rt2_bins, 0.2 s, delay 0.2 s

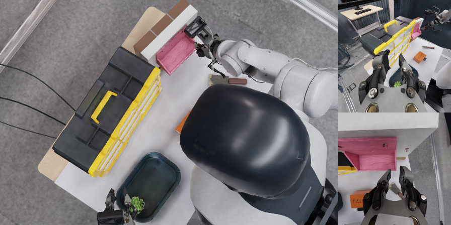R 329 -342 188, 63 -15 -76, -23 -97 0, 23. L 267 222 364, 62 -74 -24, -77 -64 -1, 22. Camera 163 116 1601, 8 -13 -99, -85 -53 0

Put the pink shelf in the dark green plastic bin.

0 141 124 111 128 128 128 209 128 128 128 128 128 128 208
